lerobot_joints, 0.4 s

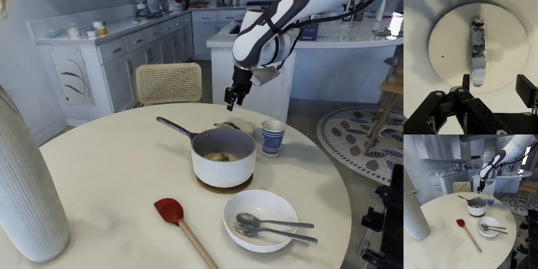R joints -29 53 6 -82 -3 149 -18, 719 -306 142, 24 -5 -97, 11 99 -3, 55. Camera 282 495 537, 52 -69 -50, -81 -58 -4
{"j1.pos": -28.6, "j2.pos": 52.8, "j3.pos": 6.2, "j4.pos": -82.4, "j5.pos": -3.0, "j6.pos": 149.0, "j7.pos": -17.8, "grip.pos": 67}

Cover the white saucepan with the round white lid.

{"j1.pos": -29.1, "j2.pos": 60.0, "j3.pos": 6.9, "j4.pos": -72.2, "j5.pos": -2.7, "j6.pos": 146.0, "j7.pos": -19.2, "grip.pos": 65}
